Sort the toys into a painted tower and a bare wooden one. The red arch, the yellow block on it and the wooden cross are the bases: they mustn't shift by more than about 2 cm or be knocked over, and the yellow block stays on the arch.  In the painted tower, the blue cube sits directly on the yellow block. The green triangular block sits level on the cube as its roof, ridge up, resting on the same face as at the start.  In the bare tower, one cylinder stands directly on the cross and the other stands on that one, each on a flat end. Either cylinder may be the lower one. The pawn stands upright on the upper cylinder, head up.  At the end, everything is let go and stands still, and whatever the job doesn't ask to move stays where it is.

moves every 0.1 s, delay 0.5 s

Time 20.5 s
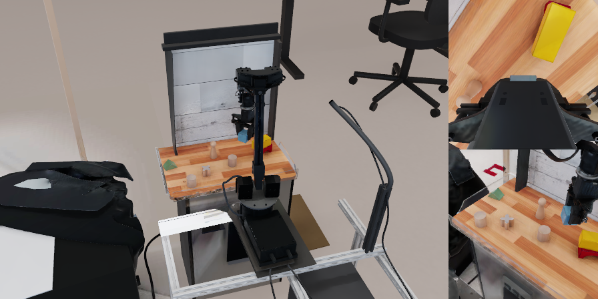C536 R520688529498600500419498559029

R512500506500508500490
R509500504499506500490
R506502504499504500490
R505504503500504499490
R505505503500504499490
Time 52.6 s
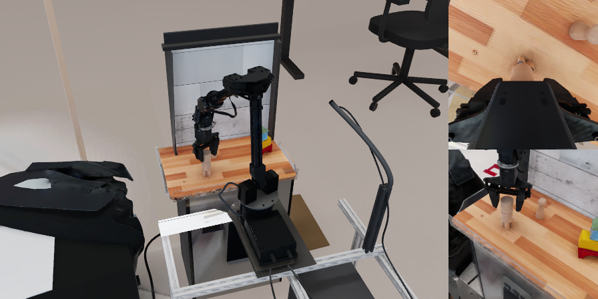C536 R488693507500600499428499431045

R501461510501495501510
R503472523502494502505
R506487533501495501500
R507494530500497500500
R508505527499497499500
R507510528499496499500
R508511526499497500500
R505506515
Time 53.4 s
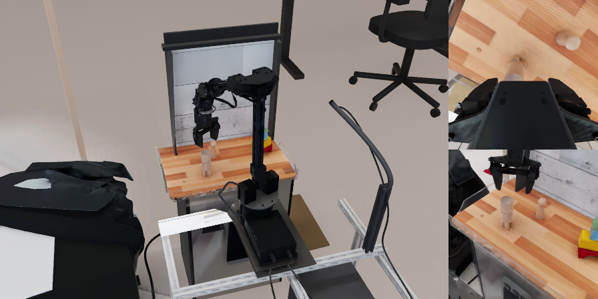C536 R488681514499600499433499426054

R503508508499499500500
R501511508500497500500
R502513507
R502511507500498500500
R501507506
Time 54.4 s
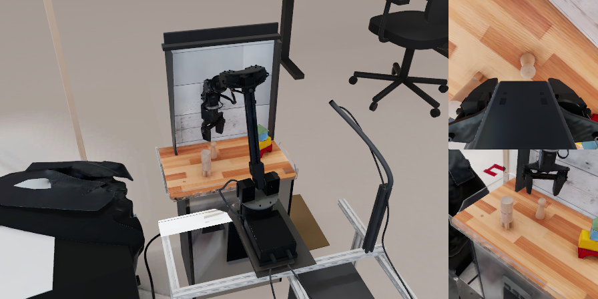C536 R492689529500600497441498419054

R501503500
hold
hold
hold
hold
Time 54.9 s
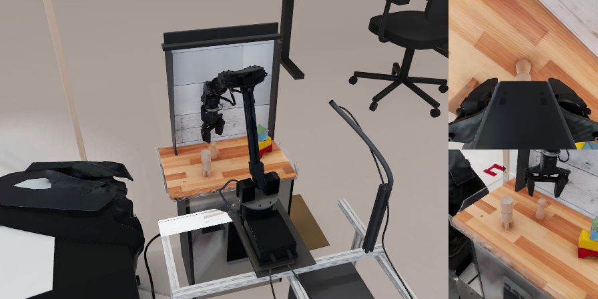C536 R492691531499600500442500419054

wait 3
R499506499
R499513498
R500517497498500499500
R500517497
R499513498
R498508498
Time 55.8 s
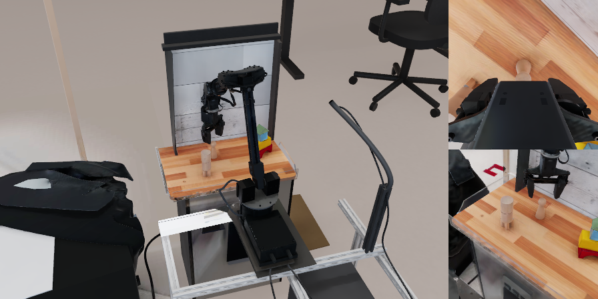C536 R492692531499600501442500418054

R498503499500500500460
R499501499500500500460
R499501500500501500469
R499500500500501500488
R499500500500500500491
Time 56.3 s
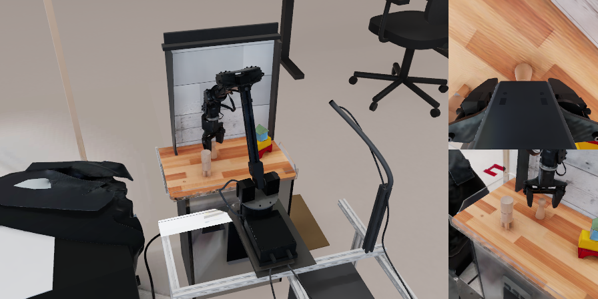C536 R493699530500600499442499418054

R499500499500500500491
R500501499500500500491
R498488502
R498475504
R499461503
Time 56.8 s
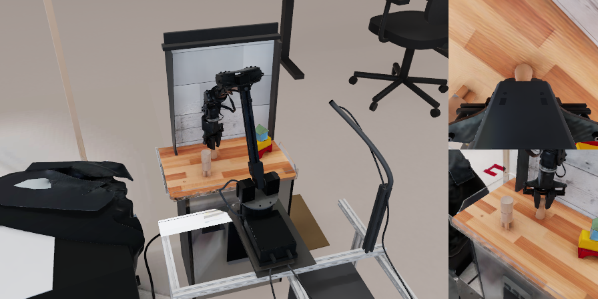C536 R493700530500600499442499419019

R498452502
R496446494
R495447485
R492462475
R491477469
R492485467
R496490479
R496494483
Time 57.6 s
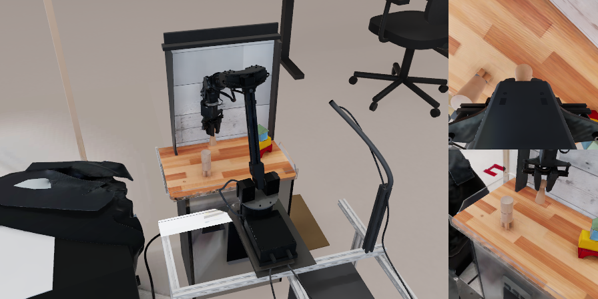C536 R492681527501600495441496419019

R497498481
R497498481
R497497485
R498497489
R498496494
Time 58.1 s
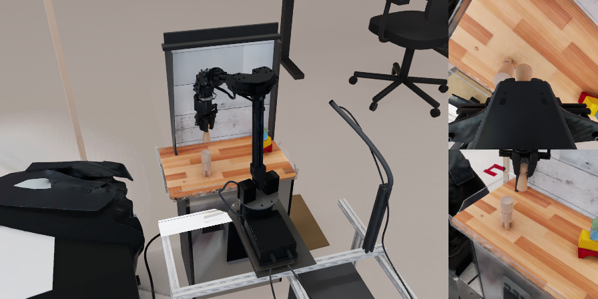C536 R488674517499600498441498419019

R499499498
R500502498
R500504498
R499505498
R499505498
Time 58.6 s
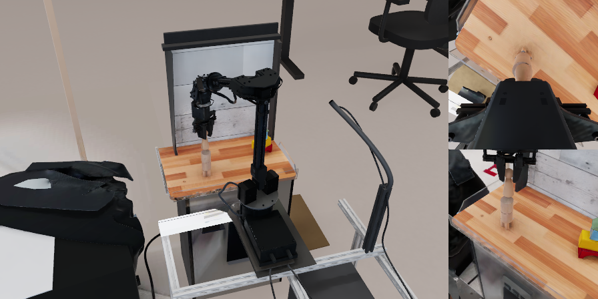C536 R487675509501600495441497419019

R500503498
hold
R500498500
R500498500
R499498500
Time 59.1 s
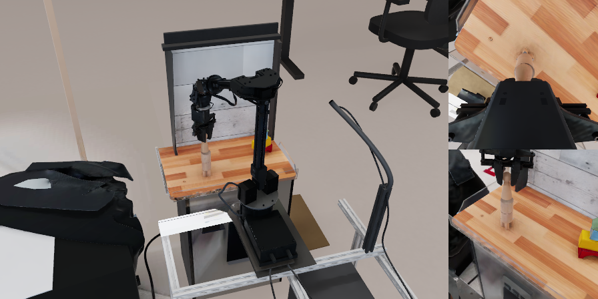C536 R487677508500600497442497419019

hold
hold
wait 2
R502500501
R504500501
R504502501
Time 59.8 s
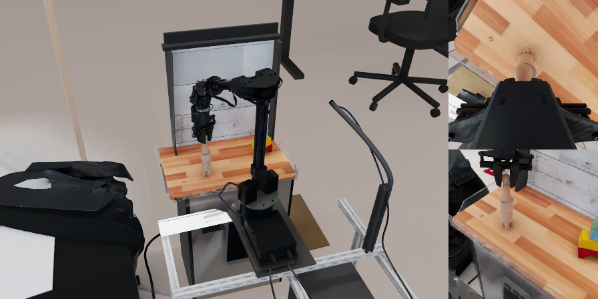C536 R487678507501600497442498419019

R504503501
R503502501500501500518
R502501500500501500518
R502501500500501500512
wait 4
R500490502500500500519
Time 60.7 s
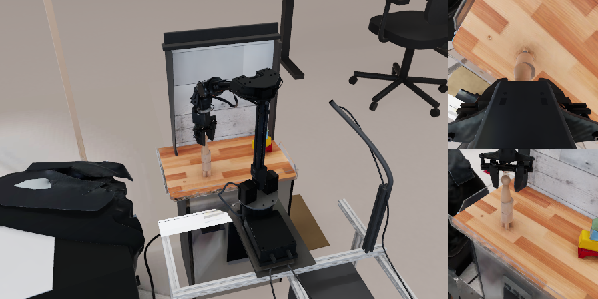C536 R487679507501600497442498419035

R499479502500499500519
R499469500499500500510
R499462500
R501464497
R503468494
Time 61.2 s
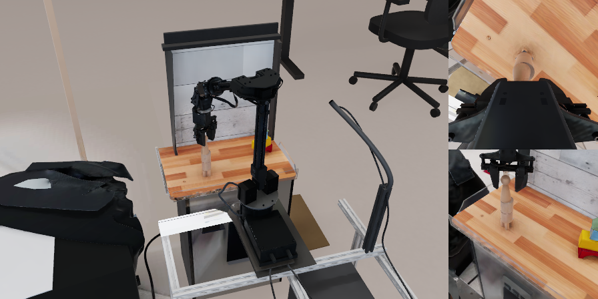C536 R488679507501600497441498419045

R502476494
R501482494
R501490496
R500495498
R500497499
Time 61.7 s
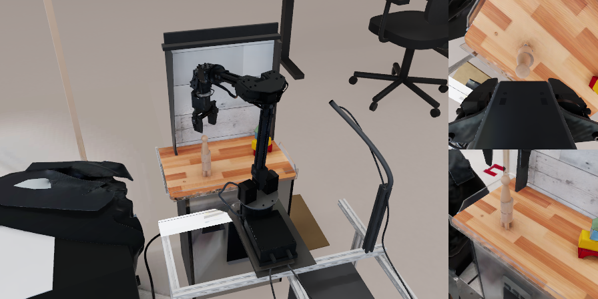C536 R488663507501600496442497419054

R500497499
R499497499
R500497498
R500498499
hold
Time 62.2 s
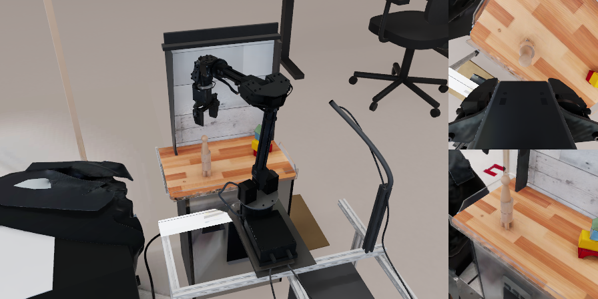C536 R489659506500600497442497419054

hold
hold
hold
hold
hold
hold
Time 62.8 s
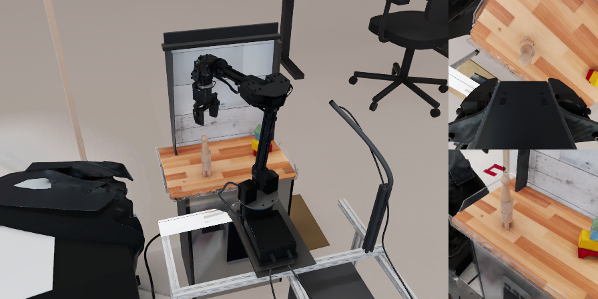C536 R489659505500600496442497419055

hold
hold
hold
hold
hold
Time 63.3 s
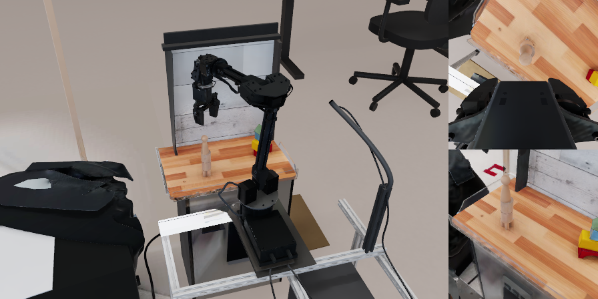C536 R489659505500600496442497419055

hold
hold
hold
hold
hold
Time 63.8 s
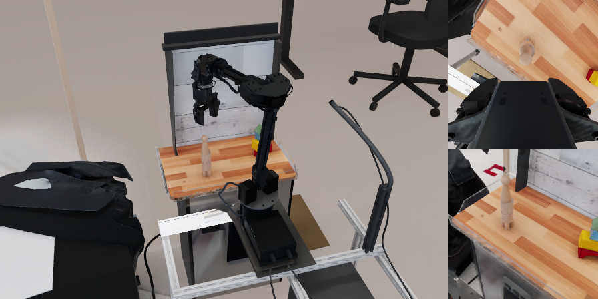C536 R489659505500600496442497419055

done
